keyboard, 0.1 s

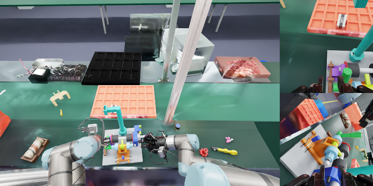R 12 866 386, -84 51 20, -37 -79 49, 29. L -228 798 375, -9 86 50, 99 2 14, 32. Camera 974, 0 73 68, 100 0 0

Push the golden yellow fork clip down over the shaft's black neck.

R> d2 r1 w1 i1 q1 l1 x1 L> a6 w1 x1
